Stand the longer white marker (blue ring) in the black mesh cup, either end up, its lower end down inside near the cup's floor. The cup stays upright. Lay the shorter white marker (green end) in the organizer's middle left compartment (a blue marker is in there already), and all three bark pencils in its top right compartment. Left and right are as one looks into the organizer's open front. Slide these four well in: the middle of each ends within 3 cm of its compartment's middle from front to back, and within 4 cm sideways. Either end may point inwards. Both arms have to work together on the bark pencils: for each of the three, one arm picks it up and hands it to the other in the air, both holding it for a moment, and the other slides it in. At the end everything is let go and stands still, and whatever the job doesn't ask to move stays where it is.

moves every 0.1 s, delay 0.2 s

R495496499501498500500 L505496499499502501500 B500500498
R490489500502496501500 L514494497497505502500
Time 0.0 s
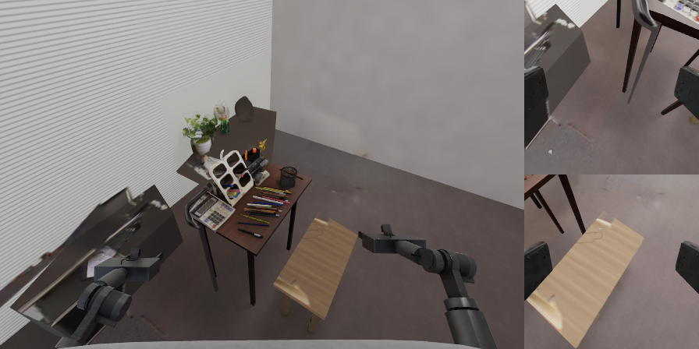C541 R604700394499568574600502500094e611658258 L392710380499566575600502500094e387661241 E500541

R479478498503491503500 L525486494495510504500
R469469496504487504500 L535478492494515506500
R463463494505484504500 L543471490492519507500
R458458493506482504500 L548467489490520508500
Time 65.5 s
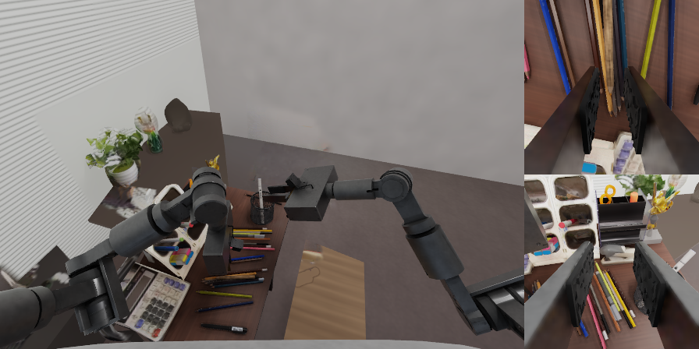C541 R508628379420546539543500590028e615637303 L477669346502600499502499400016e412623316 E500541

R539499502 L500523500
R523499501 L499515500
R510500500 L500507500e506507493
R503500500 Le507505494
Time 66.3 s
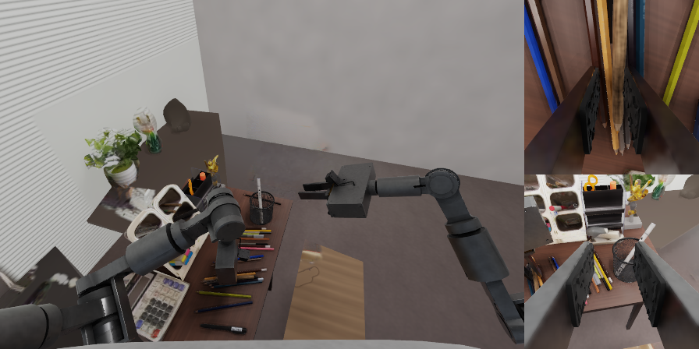C541 R530627380420546539544500590028e631636298 L479681346501600500504500400016e417630310 E500541

L500502497
L500503497
L501503497e506506493
L500502498e507506492
L501503498
L500504499
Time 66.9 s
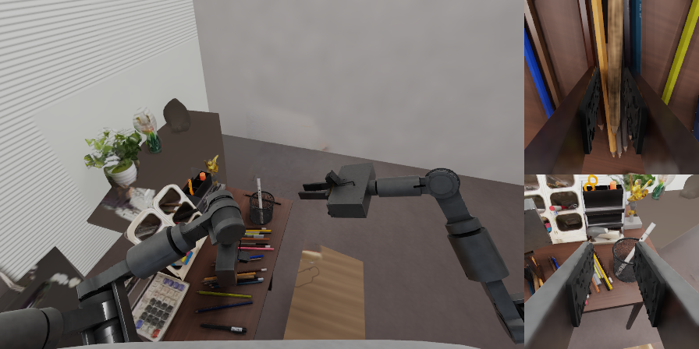C541 R530627380420546539544500590028e631636298 L479682345501600500504500400016e417631308 E500541

L500504498
L500503499
L500503500
L500503500e505504495
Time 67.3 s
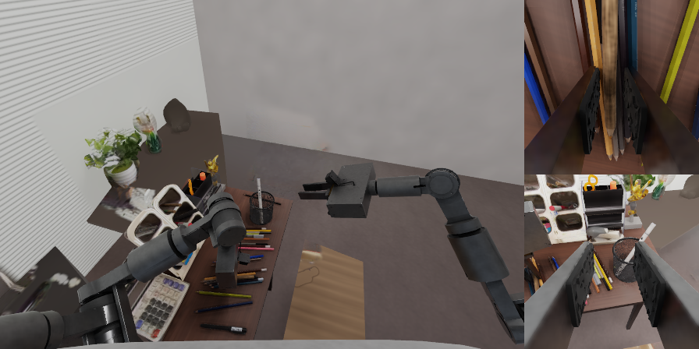C541 R530627380420546539544500590028e631636298 L479683345501600500504500400016e418633307 E500541

L500503499e506504494
L501503499
L501503500
L500503500
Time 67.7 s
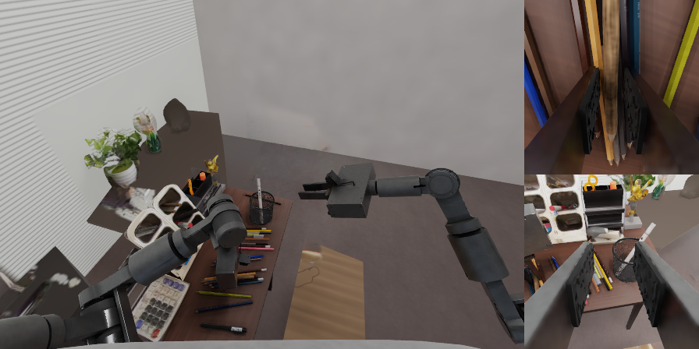C541 R530627380420546539544500590028e631636298 L479685345501600500504500400016e419634305 E500541

L500502499
hold
hold
hold
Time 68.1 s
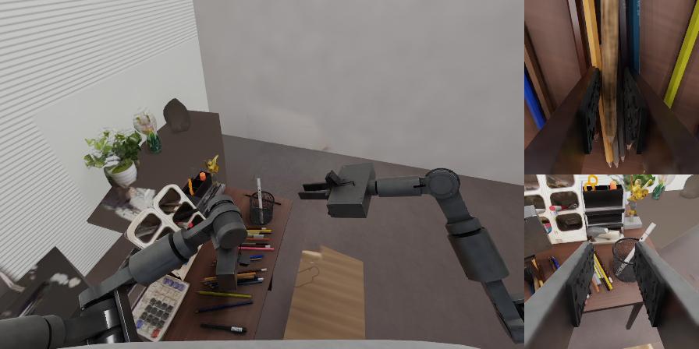C541 R530627380420546539544500590028e631636298 L479685345501600500504500400016e419634305 E500541

L500500500500500501489
L500500500500500501489
hold
hold
hold
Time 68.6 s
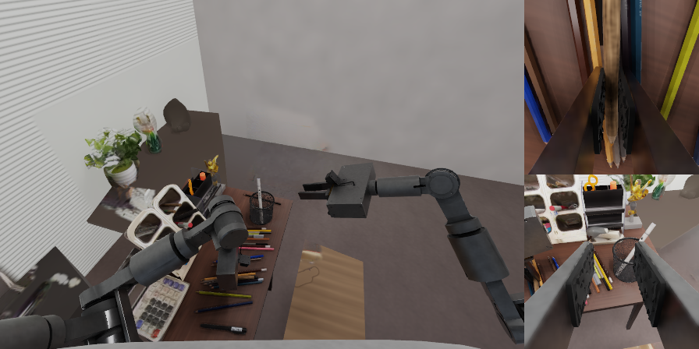C541 R530627380420546539544500590028e631636298 L479685345500600500504500400008e419634305 E500541

L500493500
L500486500
R493499497 L497471502500502497500
R486498494 L494458504499505495500
R471495487 L485451510497512489500
